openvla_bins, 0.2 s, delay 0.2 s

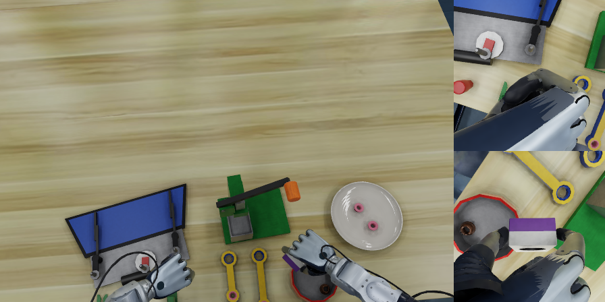R 164 256 881, -15 42 89, -69 -70 21, 46, tips 15 67 138, 16 126 135, -1 78 86, -15 79 84, -29 84 78. L -114 282 859, -4 15 99, 91 -41 10, 28, tips -6 78 133, -8 120 132, 4 82 83, 18 84 81, 32 88 73. Camera 1030, -2 -43 -90

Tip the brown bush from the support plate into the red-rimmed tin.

138 139 122 111 127 146 0 128 128 128 128 128 128 128 128 128 128 128 128 128 128 128 128 128 128 128 128 128 88 128 128 128 128 128 128 128 128 128 128 128 128 128 128 128
